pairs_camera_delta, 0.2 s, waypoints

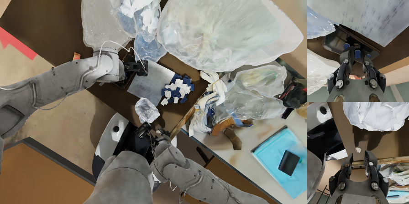R 30 160 712, -9 -18 98, 71 -70 -6, 33. L -141 -137 695, 4 -9 100, 0 100 9, 16. Camera 728, 0 9 -100

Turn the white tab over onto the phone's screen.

R: position x=-2 y=+1 z=+1 rotation rx=+0.0 ry=-0.4 rz=+0.1 grip=-1 | L: position x=+0 y=+0 z=+0 rotation rx=+0.0 ry=+0.1 rz=+0.0 grip=-1
